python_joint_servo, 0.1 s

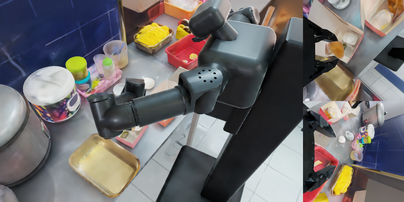R joints 33 -8 -60 -138 -5 39 75, 273 -442 302, 77 32 -56, 39 -92 2, 103. L joints -94 47 -131 -127 -23 28 -64, 336 189 130, 13 15 -98, -49 87 7, 59. Camera -77 706 1132, 30 -55 -78, -88 -47 0
right.servo_j([0.574, -0.138, -1.046, -2.409, -0.095, 0.684, 1.312])
right.gripper.move(0.103)
left.servo_j([-1.645, 0.828, -2.285, -2.219, -0.409, 0.492, -1.113])
left.gripper.move(0.059)

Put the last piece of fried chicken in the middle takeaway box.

left.servo_j([-1.578, 0.781, -2.302, -2.148, -0.427, 0.500, -1.060])
left.gripper.move(0.055)
